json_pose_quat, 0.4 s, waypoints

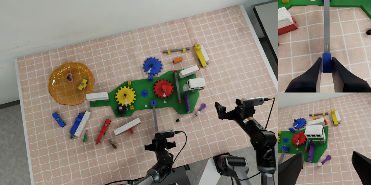R 253 -318 258, 73 2 -69, -10 -99 -13, 90. L 201 -13 50, 50 -10 -86, -17 -99 2, 17. Camera 167 97 1180, 25 -7 -97, -27 -96 0
{"right": {"position": [0.253, -0.318, 0.258], "rotation": [0.043, -0.916, 0.071, -0.393], "gripper": 0.090}, "left": {"position": [0.201, -0.013, 0.050], "rotation": [0.030, 0.961, -0.078, 0.264], "gripper": 0.017}}

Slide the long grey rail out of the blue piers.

{"right": {"rotation": [0.044, -0.916, 0.071, -0.393]}, "left": {"position": [0.184, -0.010, 0.050], "rotation": [0.024, 0.962, -0.085, 0.259], "gripper": 0.000}}
